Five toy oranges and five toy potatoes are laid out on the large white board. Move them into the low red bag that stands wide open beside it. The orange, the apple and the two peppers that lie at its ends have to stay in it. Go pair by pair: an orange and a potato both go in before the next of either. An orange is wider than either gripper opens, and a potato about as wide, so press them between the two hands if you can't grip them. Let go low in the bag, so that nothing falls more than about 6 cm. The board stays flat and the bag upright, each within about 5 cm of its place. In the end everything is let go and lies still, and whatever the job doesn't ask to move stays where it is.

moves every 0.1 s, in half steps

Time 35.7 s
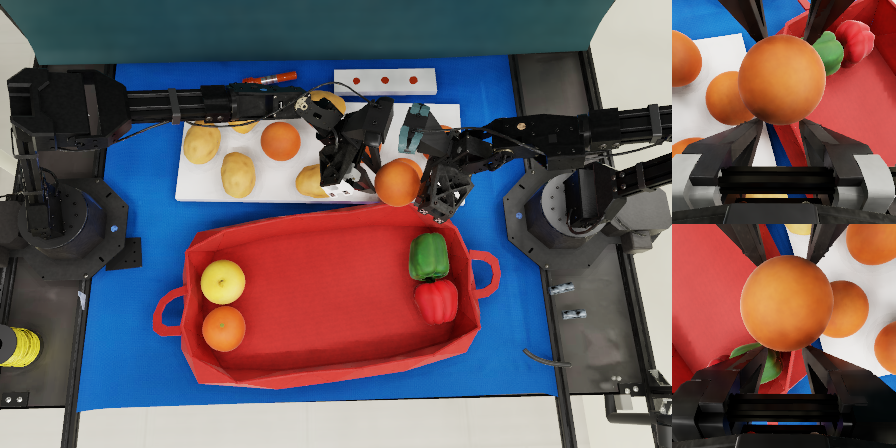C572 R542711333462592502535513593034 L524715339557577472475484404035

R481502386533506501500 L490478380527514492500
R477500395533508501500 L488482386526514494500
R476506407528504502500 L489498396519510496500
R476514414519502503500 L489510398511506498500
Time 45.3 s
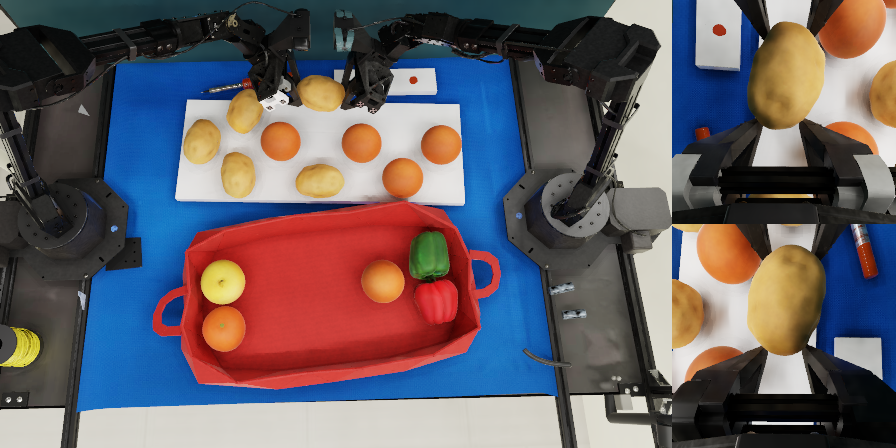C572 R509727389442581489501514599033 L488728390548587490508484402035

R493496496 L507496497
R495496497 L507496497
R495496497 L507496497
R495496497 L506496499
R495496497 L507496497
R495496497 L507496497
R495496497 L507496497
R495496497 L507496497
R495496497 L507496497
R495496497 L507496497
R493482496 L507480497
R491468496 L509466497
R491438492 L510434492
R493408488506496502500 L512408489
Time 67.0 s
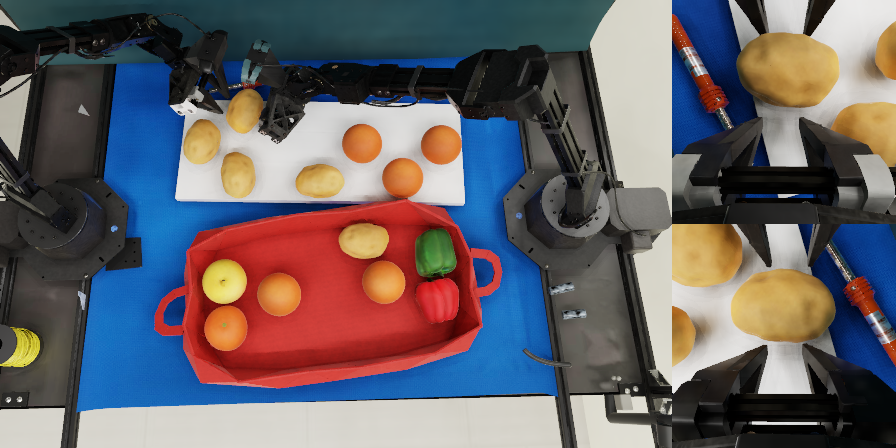C572 R469738385442580514530505595033 L448739392546587484478493403035

R508510496 L497508486
R493508500 L513504485
R478506504 L526502486
R471496507 L528500487
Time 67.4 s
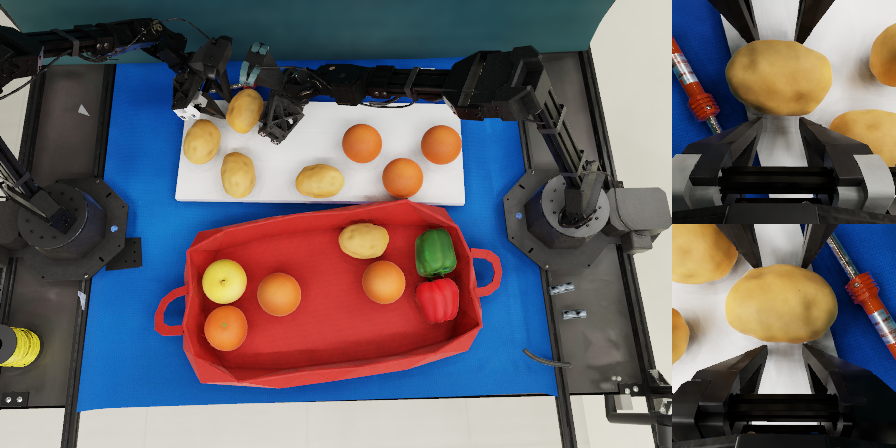C572 R468741385443581513530505595033 L450740389545588482477492403035

R474488506 L523498494
R483462503 L516478501
R487436501 L516460498
R487408501 L516436498
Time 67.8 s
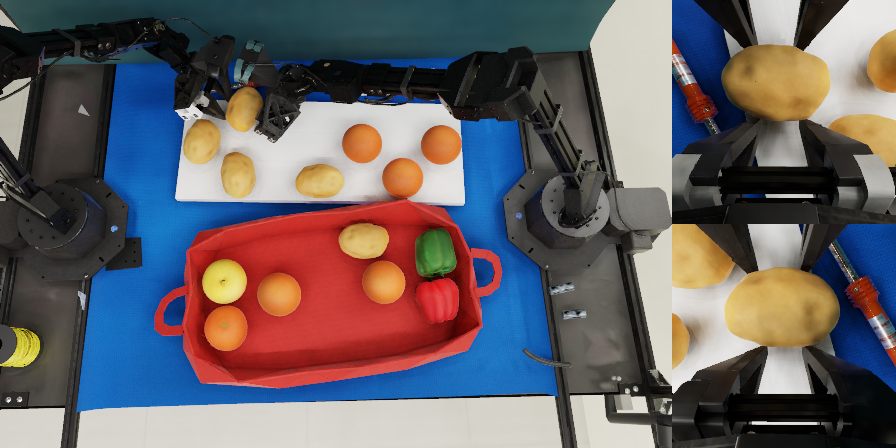C572 R468739386446583512530506595033 L451738389544588482479490403035

R486378503504500508500 L514414500
R483374503505500511500 L512416501505502496500
R484384502505500511500 L512424501
R484440502505500511500 L512460501
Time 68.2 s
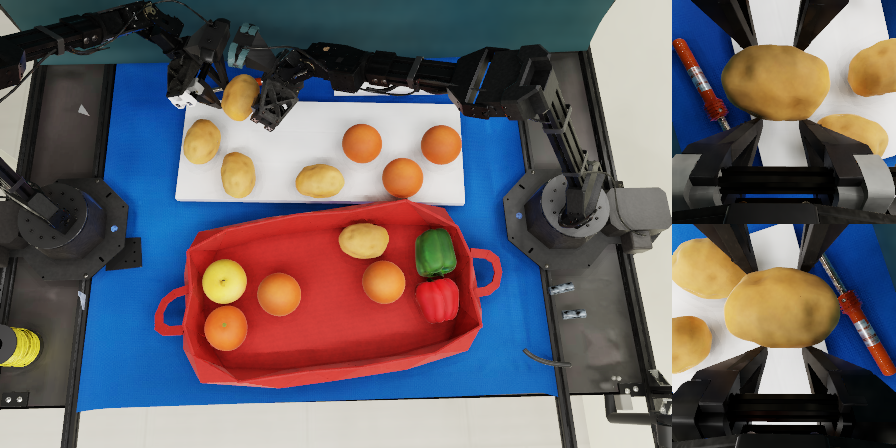C572 R468729386447584512530505595033 L451727389544588482479491403035

R484486502505500511500 L512490501
R486494500503500509500 L512498501
R488490499502500508500 L515496496
R489490498 L516496491
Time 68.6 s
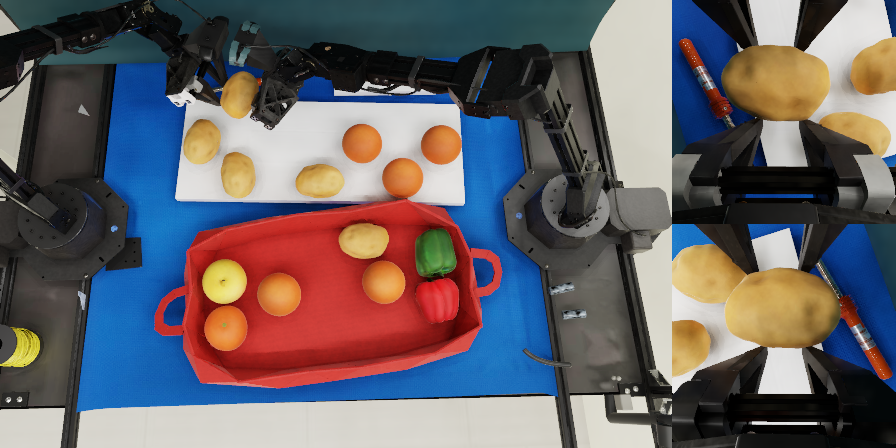C572 R467728387444582513530505595033 L451727390544588484479493403035

R489488495 L514496493
R490488493 L514496493
R490488493 L513496492
R490488493 L513496492
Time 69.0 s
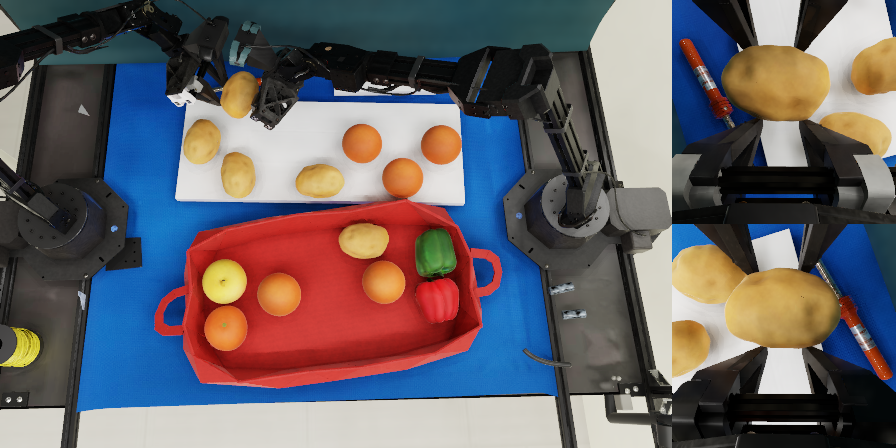C572 R467729387444582513530505595033 L451727390544588484479493403035

R490488493 L513496492
R490488493 L513496492
R490488493 L513496492
R491488496 L513496492
R490488493 L513496492
R490488493 L513496492
R490472493 L513482492
R490456493 L513468492
R494424491 L516438487
R495388487504498505500 L521408483
R513388449508492506500 L538416444509496494500
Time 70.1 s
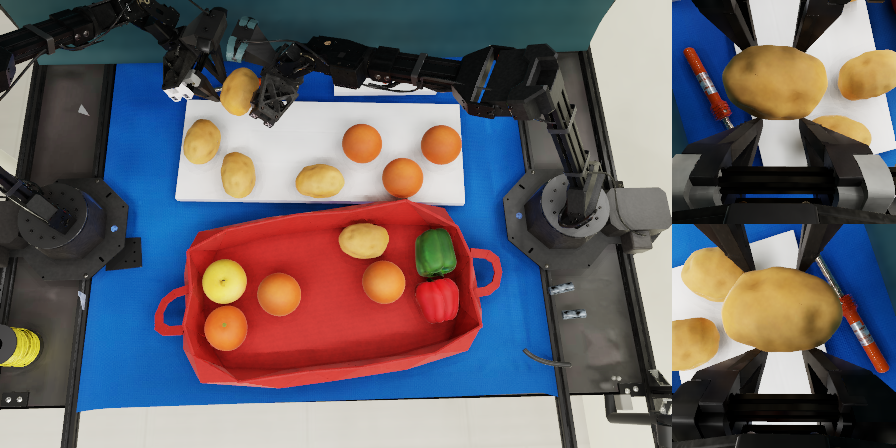C572 R468723385446583513530505595033 L452719388545588483481491402035

R531410408514486505500 L554434403514490493500
R544442375515482503500 L568464367516490494500
R549464364515480503500 L570486354514490493500
R550472362515480503500 L570492354516488491500
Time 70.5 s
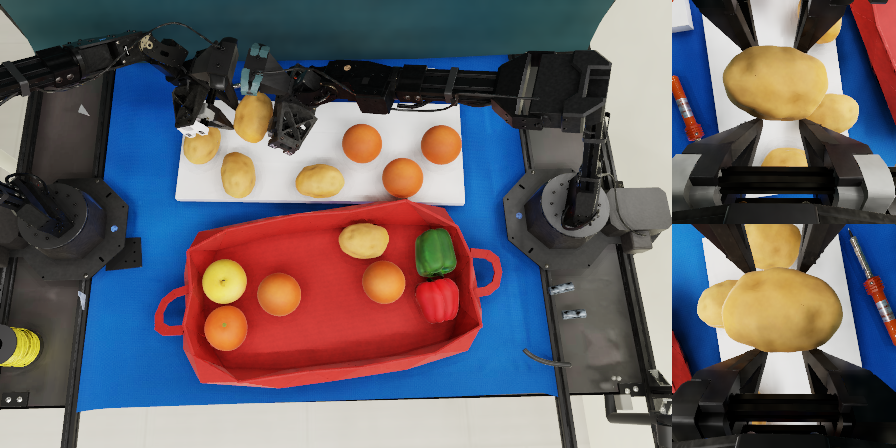C572 R478717366447584513520497598033 L461714367547588494490499401035

R550472362517480504500 L571492357516488491500
R551474365517480504500 L569492359517488490500
R549472367515480503500 L569490363518488491500
R549474371514480505500 L569490370521488490500
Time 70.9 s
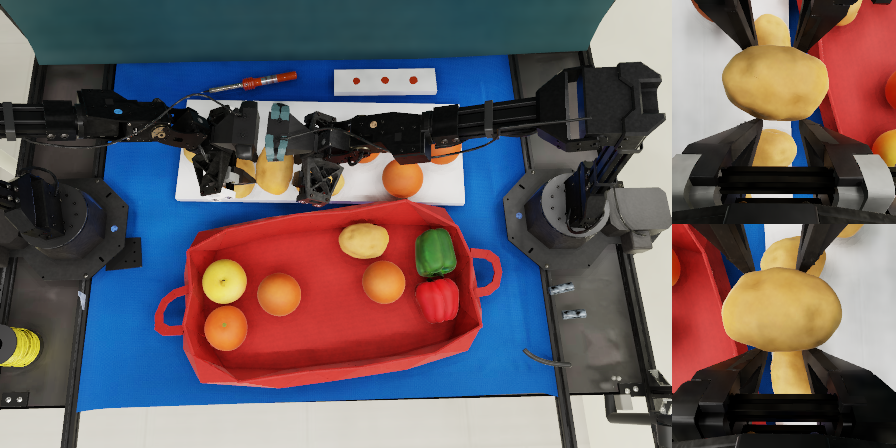C572 R488716343448584514509489599033 L472715342548587505502504400035

R547476377514480505500 L570488376522490489500
R548488387512484503500 L569490387520496489500
R548498394511488502500 L570492397517500490500
R541520414506492502500 L561512418513502492500
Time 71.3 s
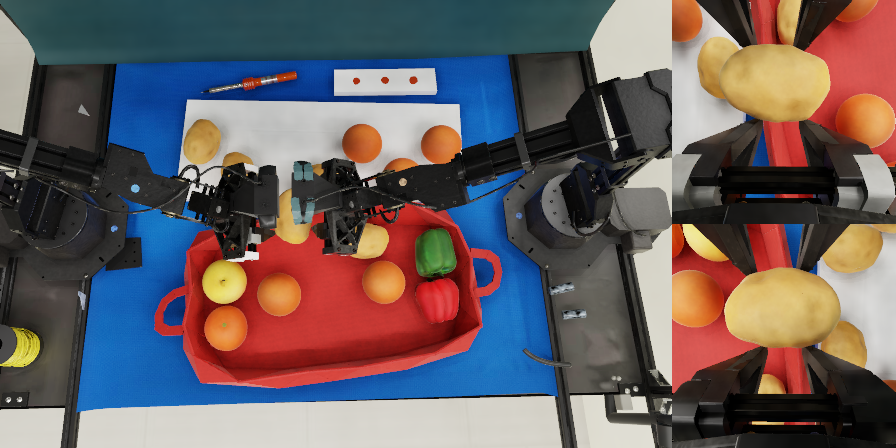C572 R497716323446583514501484599033 L480717320549586513508511401035

R537540428504496501500 L556530432508504491500
R524558458 L541546460507504493500
R515570478 L532556481504504493500
R506578495 L524556497503504495500
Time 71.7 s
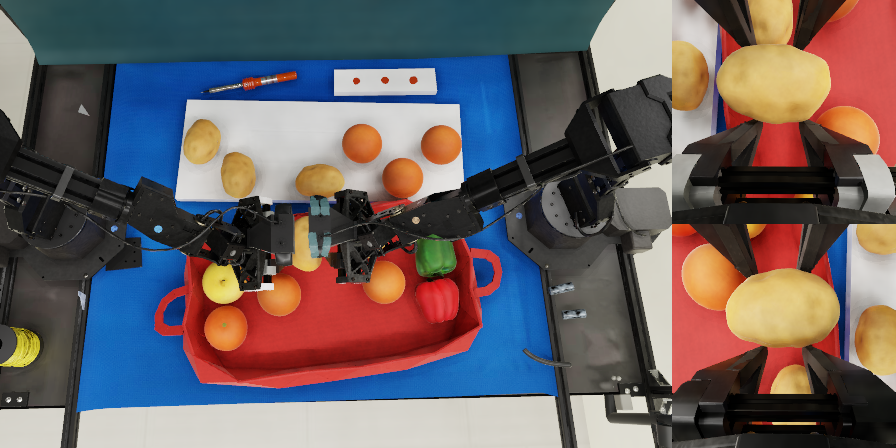C572 R501725315445582514501484599033 L485727312549586515509513401035

R501572503 L519552503502504494500
R500562507 L516542508502504494500
R499552509 L516534508502504494500
R499542509 L514522507502506494500
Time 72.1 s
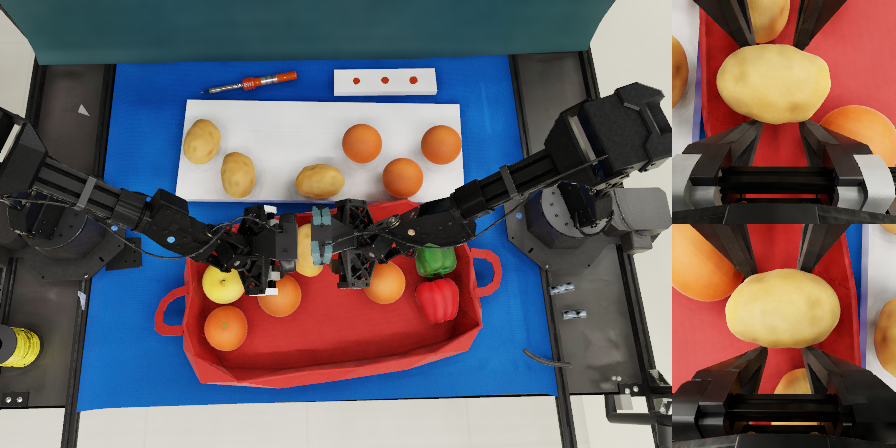C572 R501734315445582514501483599033 L485736312550586515508513401035

R498534511 L513516509503504495500
R505522511 L506504509503504495500
R515512510 L500496507502504494500
R523498509 L490484508502502494500
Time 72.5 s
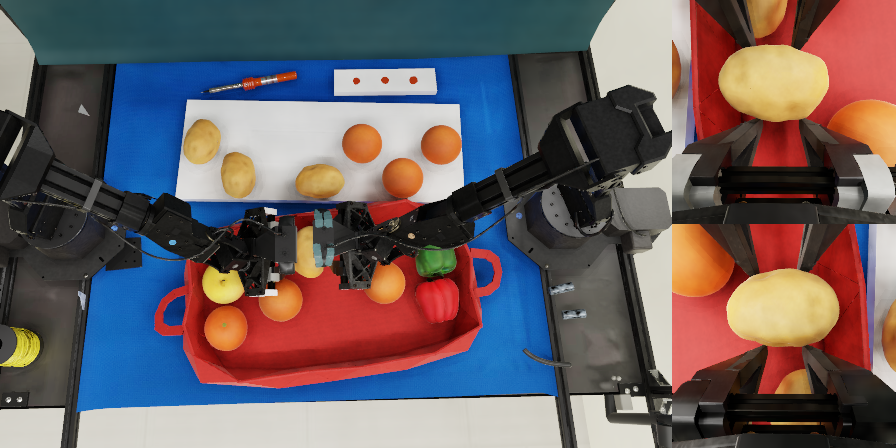C572 R502737315445582514500483599033 L485739313550585515507513401035

R528484509 L483472508
R517480507 L490472508
R511490505 L498480506
R508498506 L501488506
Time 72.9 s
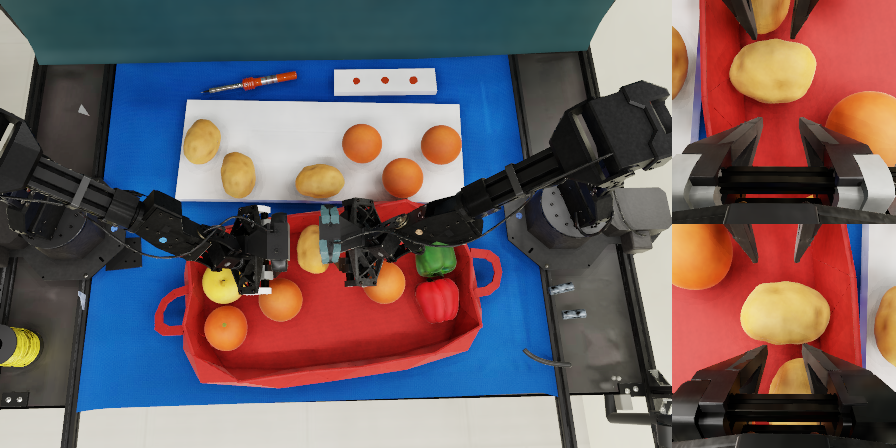C572 R504735316444582514501483599033 L483737313551585515508513401035

R507500504 L503488507
R507500504 L504490505
R507500504 L504490505
R503500502 L504490505
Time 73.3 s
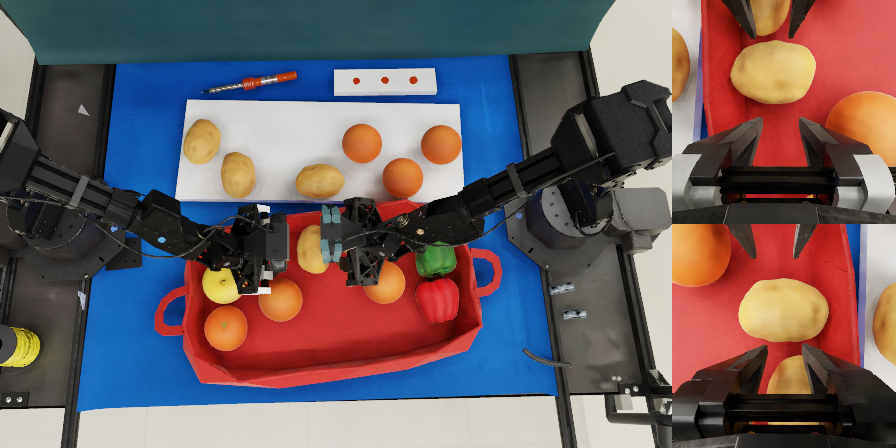C572 R505735316445582515501483598033 L483736313552584515507513401035

L502494504
L501496503
hold
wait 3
R498476499 L499478502
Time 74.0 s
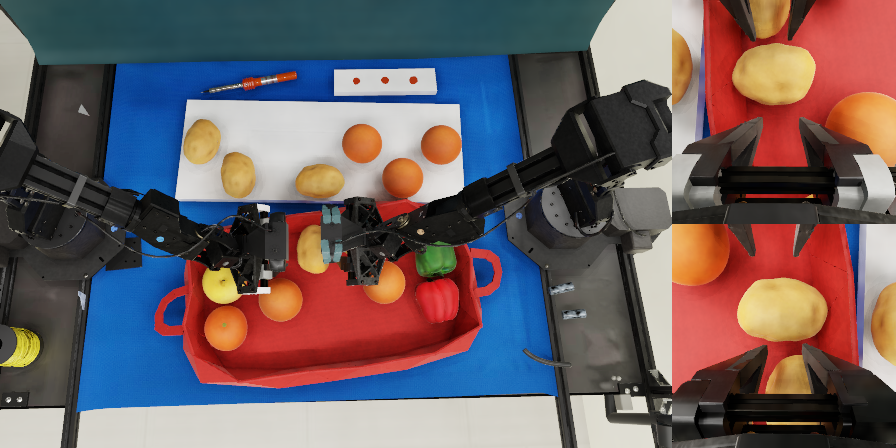C572 R505735316445582516500482598033 L483735313552584515507514401035

R500454500 L499456502
R503412509 L508412513497500501500
R504382519494500501500 L518382524494498498500
R527404571486500500500 L540404573485494494500
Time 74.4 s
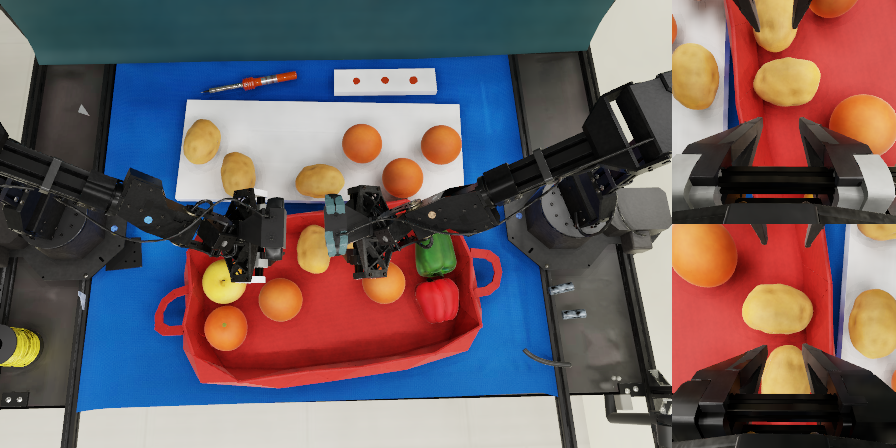C572 R508721318446583513496481598033 L483721317552585514504514401035

R548440622479504498500 L557440616477490494500
R565476658475508495500 L569472651474488492500
R572498660473508494500 L575488660474486492500
R572504650471508493500 L575498650473488494500
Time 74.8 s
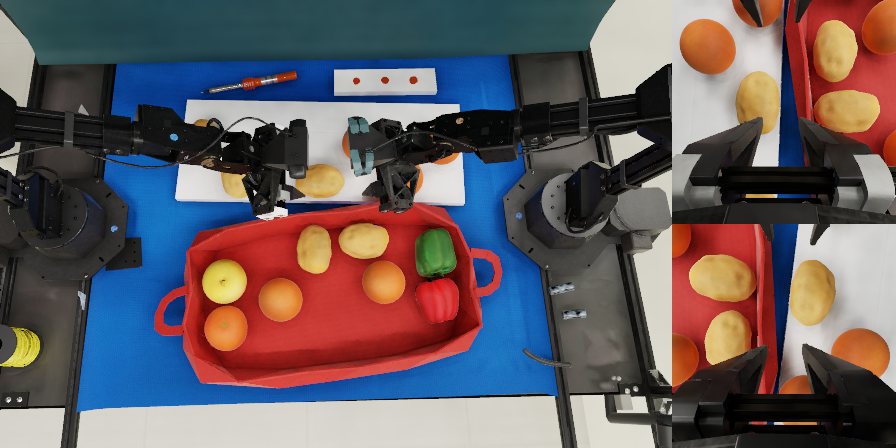C572 R519715344448586503493492599033 L493716342553585507507504400035

R570504642470508494500 L575498643471490493500
R559508623475506495500 L567500623476492493500
R548510603478504497500 L558504607478492493500
R528520570484502499500 L544512571485496494500
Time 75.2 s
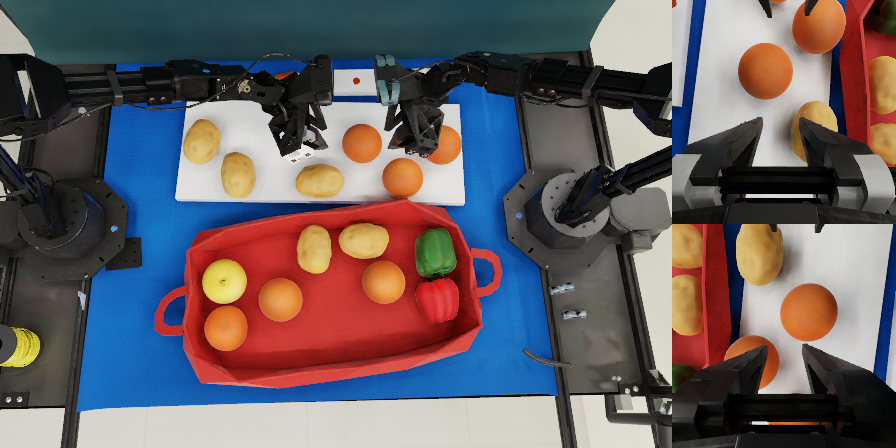C572 R530716364451587493494505600033 L502718364555584499511491401035

R513526548488502499500 L533520544491498496500
R502520526493502500500 L524512519495498497500
R495510514 L517502507
R494506508 L514494500
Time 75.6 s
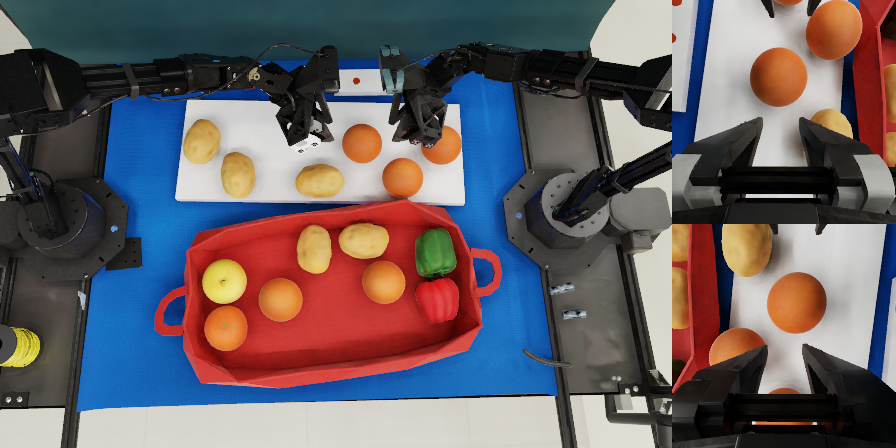C572 R532718367451587490494508600033 L504720367555584497512488401035

R494506508 L513494499
R494506508 L512494501
R494506508 L512494501
R496502507 L510496500
